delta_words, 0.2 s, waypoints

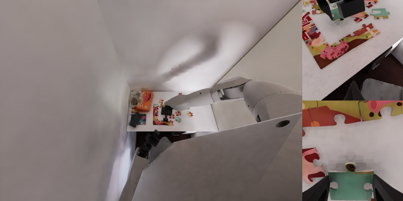R 146 944 306, 2 100 -2, -98 2 20, 50. L 44 846 104, 47 63 62, 79 1 -61, 0. Base. Head -38 65. Camera 983, 0 90 44, 100 0 0

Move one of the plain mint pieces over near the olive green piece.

R left 1 down 8 away 4 tipaway 1 cw 2 close 5 L right 0 tipaway 0
